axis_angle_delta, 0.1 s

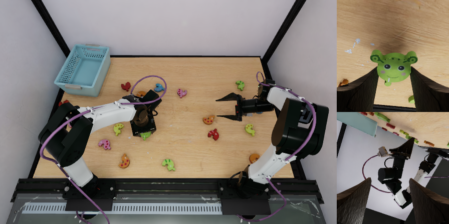R 308 -224 146, 20 82 -54, -92 -3 -39, 62. L 242 99 42, 24 2 -97, 25 -97 4, 49. Camera -119 -3 849, 50 0 -86, 0 -100 0

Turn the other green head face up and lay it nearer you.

right position: -0.1 0.1 0.1; rotation: 0.76 0.59 -0.26 1.5; gripper: 6.2
left position: 0.3 0.6 -1.0; rotation: 0.84 -0.20 0.50 2.8; gripper: 3.6
